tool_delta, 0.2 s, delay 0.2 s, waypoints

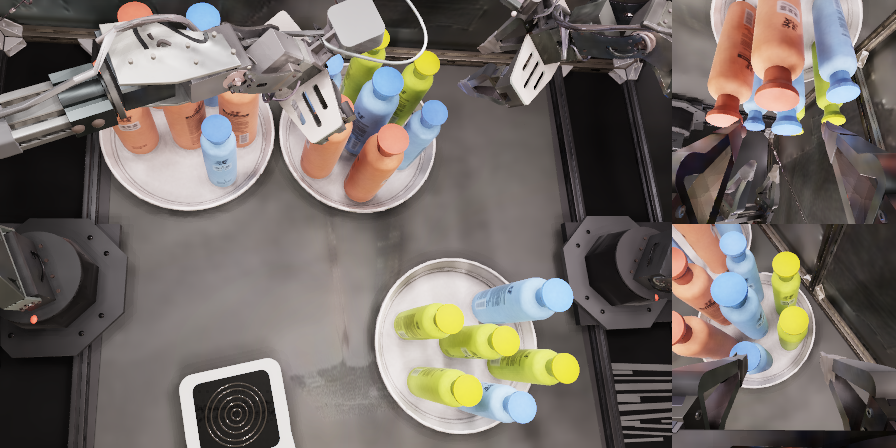R 297 588 377, -48 83 29, 52 0 85, 65. L 98 588 319, 58 77 29, -45 0 89, 64. Camera 846, 17 96 24, 99 -17 0

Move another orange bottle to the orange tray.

R500500499500500500501 L504496513500500501502
